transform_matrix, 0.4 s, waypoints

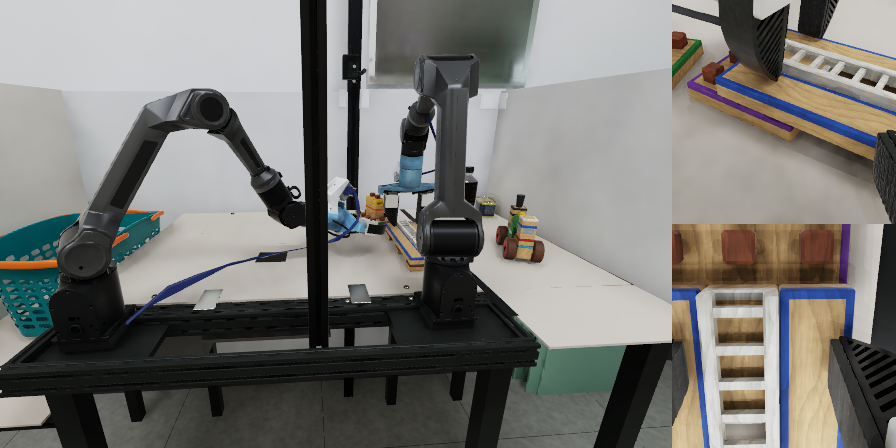R 362 -328 46, 11 -2 -99, 0 -100 2, 58. L 307 -207 59, 49 -82 -28, -86 -52 0, 95. Camera -494 -54 318, 95 -8 -31, -9 -100 0
right matrix: 0.994 -0.003 0.111 0.362 -0.001 -1.000 -0.016 -0.328 0.111 0.016 -0.994 0.046; gripper: 0.058
left matrix: 0.148 -0.857 0.494 0.307 -0.238 -0.516 -0.823 -0.207 0.960 0.004 -0.280 0.059; gripper: 0.095

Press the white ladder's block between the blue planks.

right matrix: 0.995 -0.008 0.104 0.361 -0.007 -1.000 -0.009 -0.325 0.104 0.008 -0.995 0.048; gripper: 0.061
left matrix: 0.152 -0.857 0.493 0.307 -0.244 -0.516 -0.821 -0.204 0.958 0.005 -0.288 0.060; gripper: 0.096
